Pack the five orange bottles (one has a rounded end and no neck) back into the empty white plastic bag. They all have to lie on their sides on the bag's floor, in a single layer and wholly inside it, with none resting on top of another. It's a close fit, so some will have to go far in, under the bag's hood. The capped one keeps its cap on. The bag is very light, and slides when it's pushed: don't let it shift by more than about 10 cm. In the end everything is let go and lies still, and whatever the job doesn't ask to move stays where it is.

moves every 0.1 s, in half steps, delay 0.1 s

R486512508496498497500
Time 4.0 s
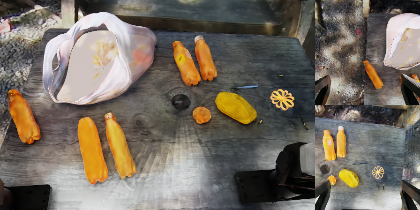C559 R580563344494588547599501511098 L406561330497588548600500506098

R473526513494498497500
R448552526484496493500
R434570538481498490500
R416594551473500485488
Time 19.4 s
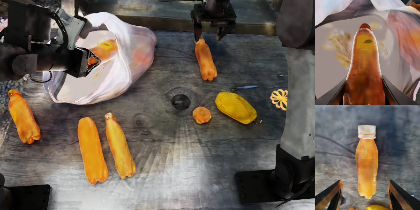C559 R541620375498600501599501512066 L461617351543567561586490450042

hold
hold
hold
hold
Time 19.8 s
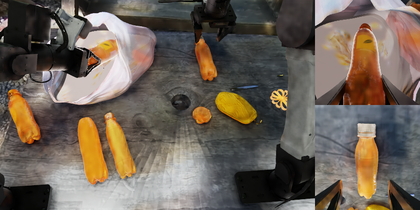C559 R541621375499600500599501512066 L461617351543567561586490450042

R500522500 L515494519507508496490
R500544500500498500500 L530488538514514492490
R500568500 L541506550515516490490
R500580500 L546526546512516489490
R502574499 L541546532506514490490
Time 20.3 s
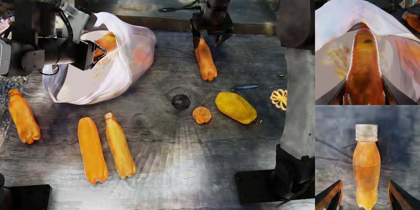C559 R541629375499600500599501512066 L465616359549559564583491445041

R503560496 L535554522504514491490
R500530500 L528550514504512491490
R499510503 L525548509503512489490
R499500507503498501492 L522542502501510490490
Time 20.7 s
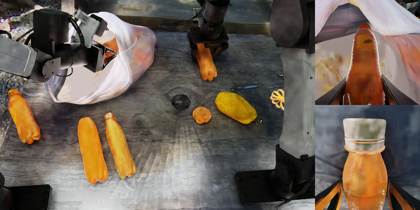C559 R541639374499600498599501512066 L470624365555553565580490440041

R499498507503498501492 L516540496500508491490
R498498505503498501492 L509528491496506493490
R498498505 L504520486495504496490
R498498505503498501477 L502512487494502497490
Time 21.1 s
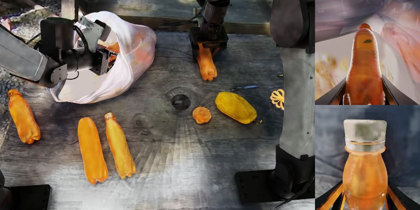C559 R541639374499600499599501513055 L473628366559549564577489437041

R499498503502500499478 L500512488
R499498503500500500488 L499514487495500498490
R501498502500500500489 L499514487
R499498503500500500490 L499514487
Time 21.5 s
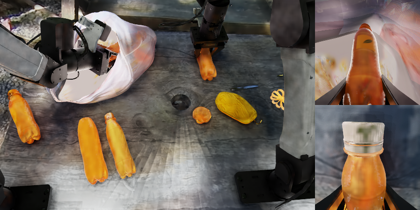C559 R541639375499600499599501513044 L473627366560548564577489437041

R499498503500500500490 L498514488
L499512489
L499506494
R499498503 L501504497
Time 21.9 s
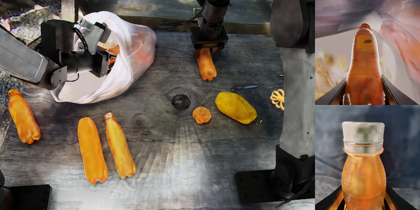C559 R541639375499600499599501513044 L473629365560549563577487437041

R500498504 L500500500
R500498504
R499498503
hold
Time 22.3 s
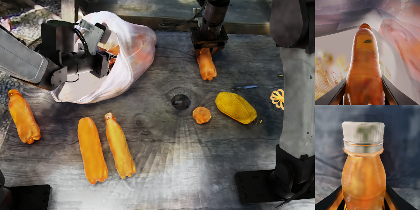C559 R541639375499600499599501513044 L473629365560549563577487437041

hold
L505504502501500490490
L513508502501500481490
L513520499497500479490
L511524496494500481490
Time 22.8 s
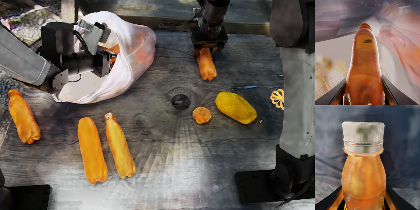C559 R541639375499600499599501513044 L474629366563543565576485437041

L507516496493500488490
L504508495494500494490
L502504499
L502506499
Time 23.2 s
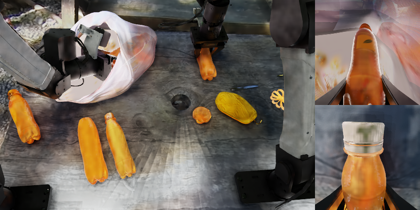C559 R541639375499600499599501513044 L475631366565541564575479437041

L502508499
L502510499
L502506499
L500504500
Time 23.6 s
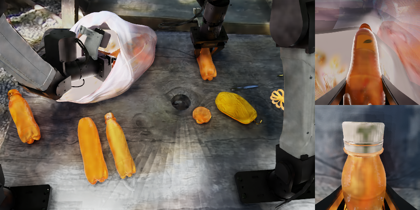C559 R541639375499600499599501513044 L475632366565541564575479438041

L500502500500502500514
L500502500500502500509
L500502500500500500505
hold
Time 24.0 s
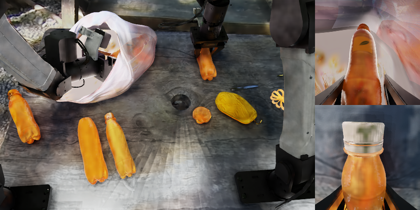C559 R541639375499600499599501513044 L475633365565541564575478437051

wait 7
L503500496500504500500
L509500491500510500500
L513502486500514500500
L515502482500518500500
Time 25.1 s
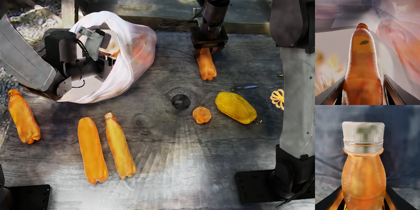C559 R541639375499600499599501513044 L476633365566541563574478436050

L515504482500518500505
L515504482501518502505
L511504487501514502500
L509502491501510502500
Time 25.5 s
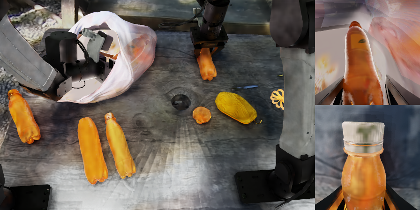C559 R541639375499600499599501513044 L478633363571540558569478431054

L495488503499500507500
L483476514498490513500
L472444520503482514500
L466416526509476516500
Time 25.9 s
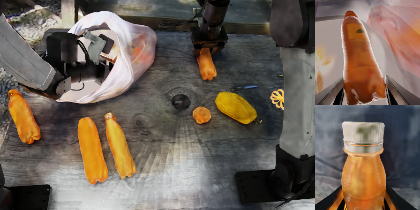C559 R541639375499600499599501513044 L477635361569547555570476433054

R482484492501502506490 L465400519512476514500
R465470483501506511490 L464398509513478511500
R441444468503508521490 L463402495512480509500
R420418458505514529490 L461410483508480510500
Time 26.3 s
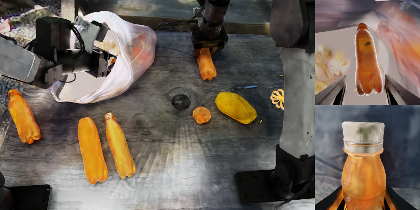C559 R540638375498600499599502512044 L472624361559552562578482441054

R392392441506516540490 L456414465504480507500
R376380432504518545490 L453412455503478505500
R370378421502520549490 L447406433500476504500
R371380418500522550490 L441404418499474503500
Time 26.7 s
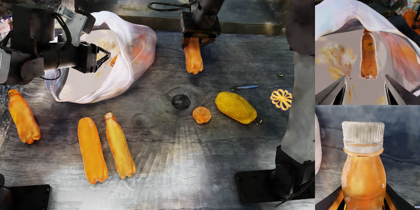C559 R526621369481598507598518508044 L465613354551556565584484448054

R370384417498522551490 L440400399502472499508
R371384418496522550490 L440402387502470495508
R368394418493522550490 L443412383502470492513
R365402421493524550490 L444420389504470491509
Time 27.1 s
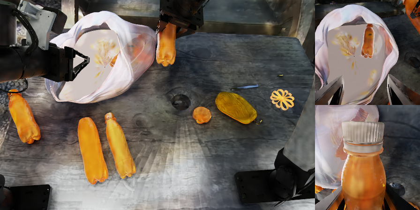C559 R505601359459590516591542503044 L456599334542560568590483459064

R354428425490524549490 L450434404504472491509
R348452426487522546490 L454438420505474493505
R354494430480520543490 L464438442507478492500
R362526437477520538490 L470438457511482491500
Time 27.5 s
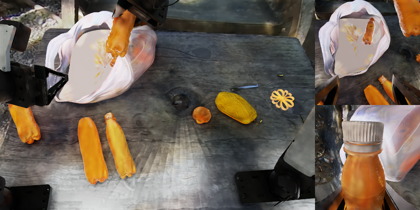C559 R479586351436573524575566500044 L449592316537561570593481468075

R387556444473518526490 L477452479510486492500
R403578448469516519490 L482462492509488495500
R430580456472512511490 L487470498507492496500
R450566459475510509490 L490472499507494496500
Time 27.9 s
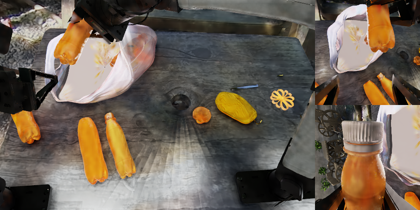C559 R458587344423559524559580493044 L447588312535559573594479472075

R473546472483508502490 L492472498507496496500
R488536479487506498490 L492472498508496498500
R496536484491504496490 L492478498506496499500
R497534486491502496490 L493488499
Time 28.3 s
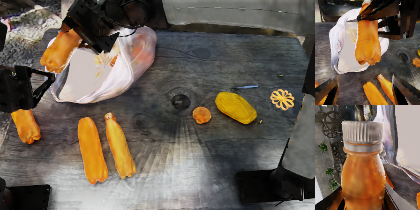C559 R454590341421557523556582487044 L447587312535557574594479473075

R497536486493500495490 L497496499
R497534486493500495490
R498530488495500496490
R498522492
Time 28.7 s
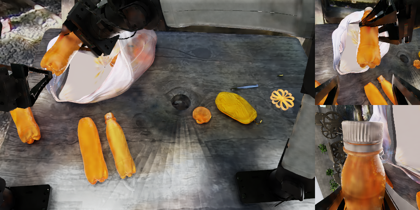C559 R454592340422558522556581484044 L446585312533556576594479474075

R498510496
hold
hold
hold
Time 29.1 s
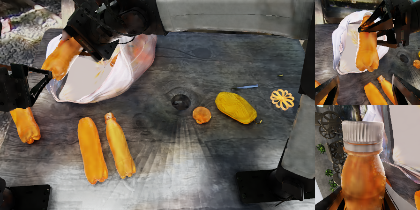C559 R454594340423559522557580483044 L446585312534556576594479474075

L509510516
L518522533
L529540553498502501495
L533570560491504505495
L527578549488504507495
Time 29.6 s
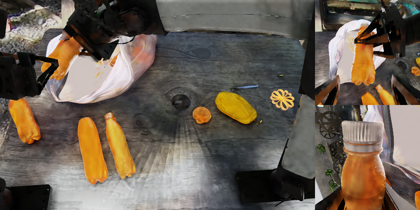C559 R454594340423559522557580484044 L449584318535551578594478473072

L521572539489504506500
L513552520493506504493
L506542506493504504494
L499534498493504504491
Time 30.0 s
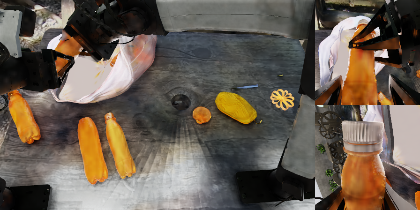C559 R454594340423559522557580484044 L453590325535554577594478472065

L499530498495504503494
L499530498495504503492
L500530500495504503494
L501524497495504503475
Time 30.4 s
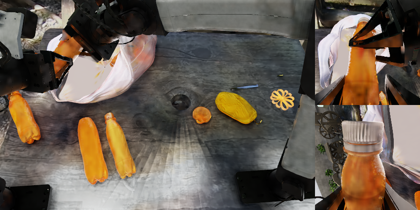C559 R454594340423559522557580483044 L453591325535554576594478472054

L502514499496502502478
R500496500 L505508497497504499487
R500494500 L505506497497504499488
R500494500498500501523 L505506497497504499489
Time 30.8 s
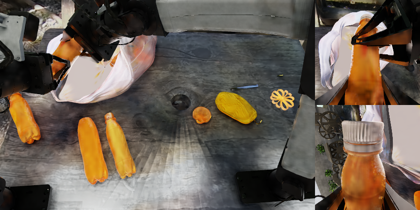C559 R454595340423560522557580483044 L452593325534555576594479473043

R500494500498498501523 L505506497497504499489
R500494500500498500514 L504504498
R498494501 L496496502
R498494501 L496494502
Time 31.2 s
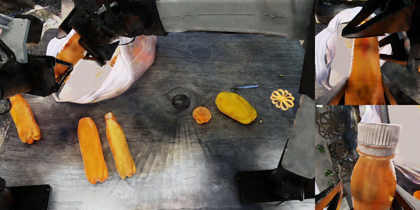C559 R454595340423560522558580483065 L453594325537557574593478470043

R498492501 L496494502
R515482503505496497500 L495496503
R535472506511492494500 L495496503
R568450508521486488500 L495496503
R594420510530482488500 L496496502
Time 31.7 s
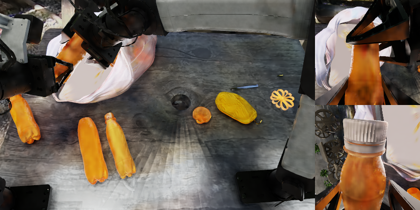C559 R457597338427565520563576484066 L453594325537557574593478470043

R632404507542476481500 L489516501497500511490
R658414500549470473500 L479538500494502522490
R673440487553464464500 L477560508491508533490
R676462483556462456500 L476578515487514543490
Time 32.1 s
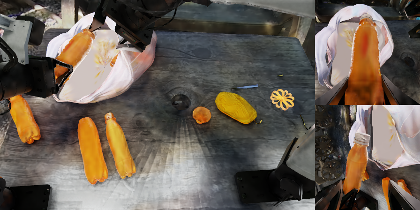C559 R478585338433571522573568502066 L452597325535559572593482470043

R677474482557460450500 L491588546490520551490
R678478484561460448500 L507586576495526553490
R677480485561462448500 L516570587500524546490
R672482485558462448500 L520544590507520537490
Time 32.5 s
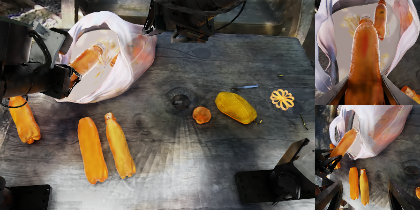C559 R506579333447579529584546530066 L453613333526573563592501461043

R654488489550466450500 L521506584517514523490
R636494489545468453500 L518500570516508516490
R609502490534474458500 L511498540509504511490
R591504491528478464500 L506492524506502506490
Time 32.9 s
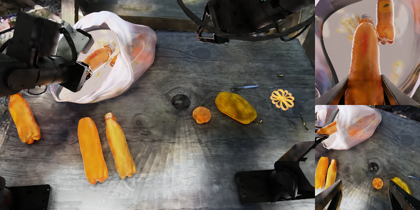C559 R530575330459581541585518550066 L455620343520574564588514455043

R557508496518484474500 L506480519508502502490
R533512498511490483500 L508480518507502501490
R518516499503494489500 L507480517507502501490
R515516499500498491500 L507480517508500498490
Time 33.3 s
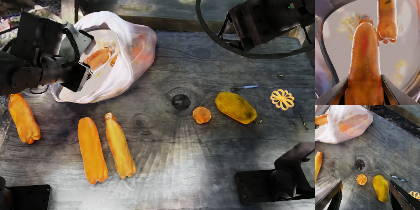C559 R537574329463581546582505557066 L455621344519575563587516454043

R514514497499502494500 L505484513506500499490
R512514498 L504492507
R511512499 L502496504
R508506498
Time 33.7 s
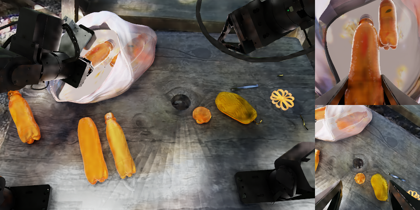C559 R538576329465582546581502558066 L456618346520573566588517455043

R506502499
hold
hold
hold
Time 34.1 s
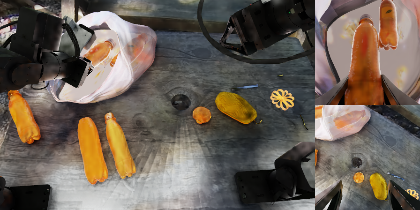C559 R539576329466582546582502557066 L456618346519572566588517455043

hold
L514492522504508500490
L527482545511518499490
L535496563517520498490
L535514568518522495490
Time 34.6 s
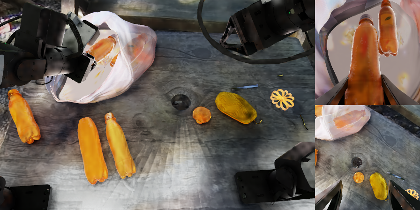C559 R539576329466582546582502557066 L458616352522569569586520453043

L523544549512516498490
L515558535506512499490
L512558521506510499490
L504564511504508500490
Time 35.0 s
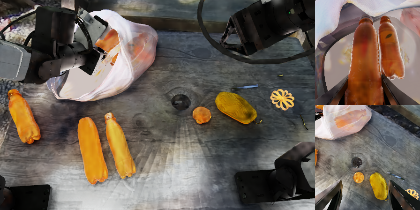C559 R539576329466582546582502557066 L463620363528560575583524450043

L498560501503506501490
L494560489499504503490
L492548482495504503490
L491536480492502502490
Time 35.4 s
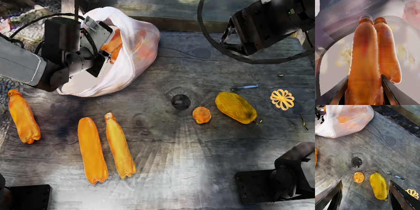C559 R539576329466582546582502557066 L465625367530554578582527450043

L490532478490502503490
L490532478490502503490
L490532478492502502490
L490532478491502500490
L491530480489502501490
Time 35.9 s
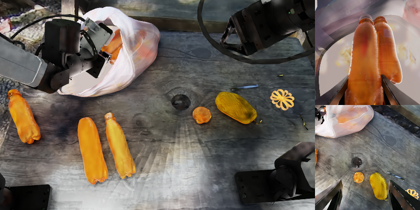C559 R539576329466582546582502557066 L464626366530554579582527450043

L497526481489504501490
L501520486492504502490
L504504495
L505490504
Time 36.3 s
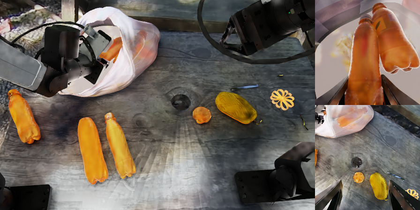C559 R539576329466582546582502557066 L463631363530558575581526448043

L503490505
L503490505
L503490505
L501490506
L501490506
L500490504
L500490504
L500490504
L500490504
L500490504
L498490505
L500490504
L500492504
L500492504
L499490514506496494490
L496488523509490491490
L499494530509492491490
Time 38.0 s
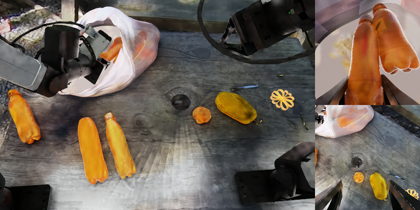C559 R539576329466582546582502557066 L463630364530558575581526448043

L497512531502492492490
L496534525499494498490
L492548518496496502490
L491546509497498504490
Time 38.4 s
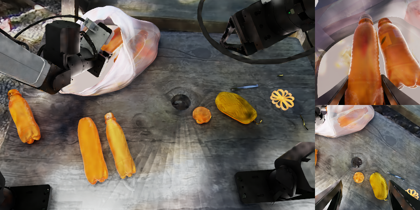C559 R539576329466582546582502557066 L465627369531551580583526451043

L490540503500498504490
L489532501
L489532497496498505490
L487538493494498506490
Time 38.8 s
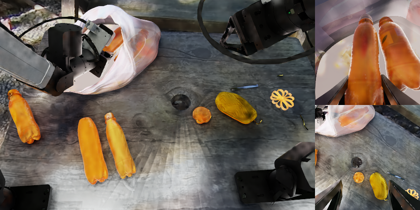C559 R539576329466582546582502557066 L465629371531549582583527452043

L488540495494498506490
L489544492493498504490
L489544492493498504490
L489540492493498504490
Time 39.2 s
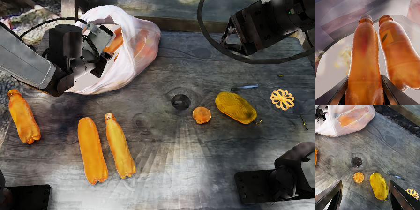C559 R539576329466582546582502557066 L465629371531549582583528452043

L489538492493498504490
L489536492493498504514
L489536492493498504509
L489536492493498504505
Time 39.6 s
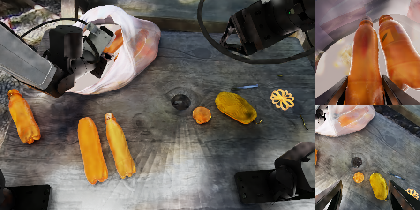C559 R539576329466582546582502557066 L465630371531549582583528452049

L489532492493498504500
L492520493
L494512494
L496508493
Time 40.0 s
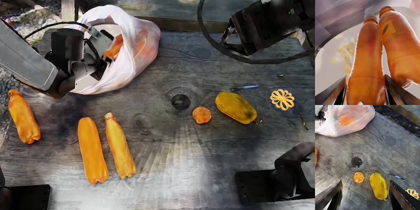C559 R539576329466582546582502557066 L464633371530551581583528452052

L496508493
L498506496
hold
hold
